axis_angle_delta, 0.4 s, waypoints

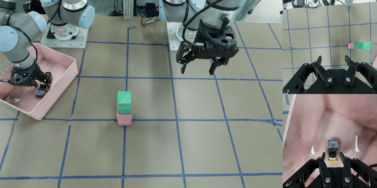R 388 -401 32, 0 0 -100, -3 -100 0, 58. L 523 227 337, 20 0 -98, -5 -100 -1, 87. Camera 865 17 797, -49 6 -87, 2 100 6

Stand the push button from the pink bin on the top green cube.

right position: 0.0 0.0 -0.5; rotation: -0.08 -0.16 -0.98 0.3; gripper: 0.3
left position: 0.0 0.0 0.0; gripper: 8.8
